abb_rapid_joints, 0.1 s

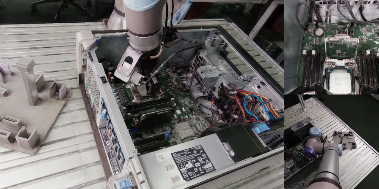R joints 47 -97 141 -123 -79 46, 333 -56 45, 0 26 -96, 100 1 0, 50. Camera 696 -316 491, -55 39 -74, 36 91 21
MoveAbsJ [47.2,-97.3,140.6,-123.0,-78.6,45.7], vmax, fine, tool0;
g_MoveTo 50.3;

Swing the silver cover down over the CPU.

g_MoveTo 57.5;
